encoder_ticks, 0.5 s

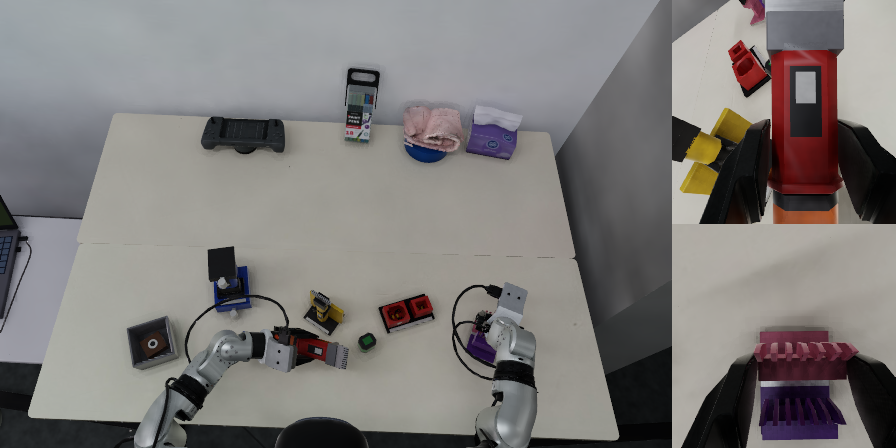R joints -63 -61 38 49 86 58 -18, 364 -342 59, 46 -19 -87, -37 -93 0, 51. L joints -41 54 -43 8 -20 -21 -49, 282 41 93, 12 -89 -44, -89 9 -45, 36. Camera 26 -6 1099, 47 1 -88, 4 -100 1
1333,1356,2476,2602,3025,2705,1845,51,1576,2658,1564,2140,1816,1809,1492,36

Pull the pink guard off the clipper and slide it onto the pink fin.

1346,1378,2490,2628,3003,2671,1875,10,1576,2658,1564,2140,1816,1809,1492,0
